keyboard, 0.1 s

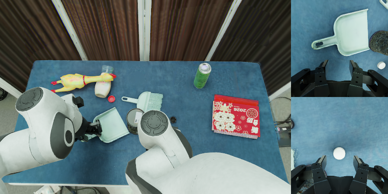R 14 811 129, 0 100 0, -18 0 -98, 55. L -210 750 150, 19 98 -7, 94 -16 31, 44. Camera 873, -1 93 38, 100 1 0

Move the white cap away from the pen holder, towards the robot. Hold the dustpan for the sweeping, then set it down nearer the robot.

R> f1 L> d2 f8 w1 q4 x5
